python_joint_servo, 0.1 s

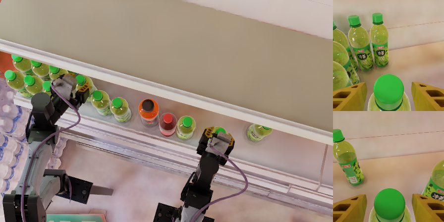R joints -3 44 24 2 5 2, 308 -259 203, 94 -13 -30, -13 -99 0, 50. L joints 14 61 31 10 27 8, 349 240 202, 92 -24 -30, -25 -97 2, 50. Camera 56 -145 1495, 21 6 -98, 28 -96 0
right.servo_j([-0.051, 0.776, 0.427, 0.037, 0.079, 0.026])
right.gripper.move(0.050)
left.servo_j([0.240, 1.062, 0.539, 0.171, 0.473, 0.148])
left.gripper.move(0.050)

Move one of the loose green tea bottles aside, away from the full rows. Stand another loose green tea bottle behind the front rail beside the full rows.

right.servo_j([-0.069, 0.807, 0.411, 0.092, 0.047, 0.010])
left.servo_j([0.219, 1.090, 0.541, 0.204, 0.433, 0.140])
